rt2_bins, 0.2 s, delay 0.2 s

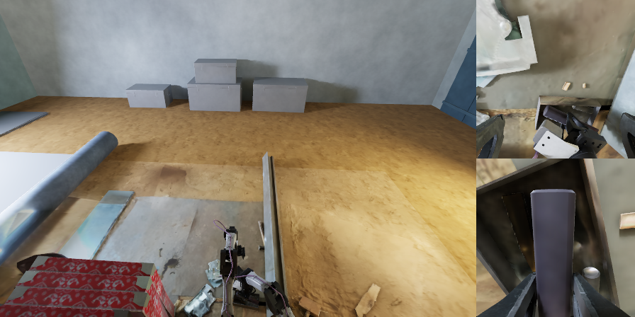R 274 208 48, -2 1 -100, 98 -20 -2, 27. L 421 318 203, 1 -19 -98, 34 -92 18, 89. Camera -512 7 1625, 81 26 -53, 30 -95 0

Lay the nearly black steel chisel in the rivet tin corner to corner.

0 129 131 127 131 127 128 254 128 128 128 128 128 128 0
